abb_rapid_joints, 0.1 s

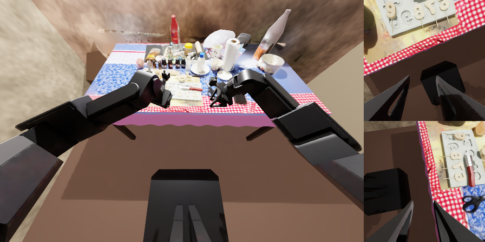R joints -39 32 38 -84 -58 51 73, 557 -126 147, 9 54 -84, 99 -17 0, 42. L joints 47 -33 -64 111 47 41 -87, 535 116 166, 28 -13 -95, -42 -91 0, 54. Torso joints 60. Base. Camera 217 28 546, 50 0 -87, 0 -100 0
T_ROB_R: MoveAbsJ [-38.6,31.7,37.7,-83.9,-58.1,51.2,72.7], vmax, fine, tool0;
T_ROB_R: g_MoveTo 42.0;
T_ROB_L: MoveAbsJ [47.1,-32.7,-64.3,110.7,46.9,40.9,-86.8], vmax, fine, tool0;
T_ROB_L: g_MoveTo 54.2;
Set_torso [60.0];
Set_base [0.0,0.0,0.0];

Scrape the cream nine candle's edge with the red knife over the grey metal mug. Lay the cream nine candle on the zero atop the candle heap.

T_ROB_R: g_MoveTo 41.9;
T_ROB_L: g_MoveTo 54.3;
Set_base [10.1,1.1,0.0];
